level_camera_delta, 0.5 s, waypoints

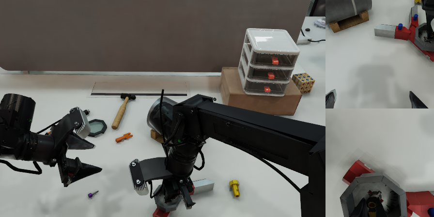R 13 545 350, -21 98 -7, -25 1 97, 11. L -163 477 402, 73 60 33, 41 0 -91, 75. Camera 606, 0 63 77, 100 0 0

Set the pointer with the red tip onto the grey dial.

R502505501501500500489 L500500500500500500501
